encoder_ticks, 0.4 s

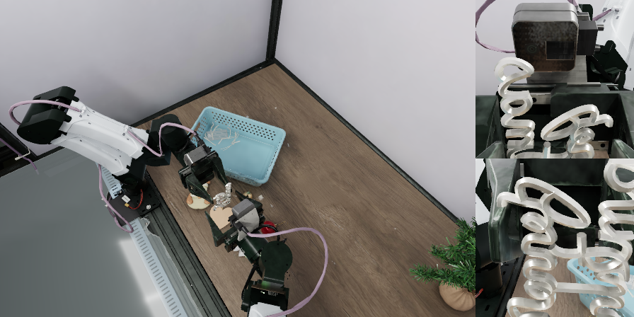R joints 44 74 22 54 -48 1, 152 16 219, -4 100 2, 100 4 -1, 84. L joints -35 60 17 54 53 -10, 153 34 254, 2 -100 9, -100 -2 2, 47. Camera 29 -214 832, 31 44 -84, 82 -57 0
2551,2892,2300,2657,1503,2055,84,1651,2733,2247,2658,2652,1932,47

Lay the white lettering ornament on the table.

2552,2893,2305,2656,1504,2050,72,1651,2733,2247,2658,2652,1932,42
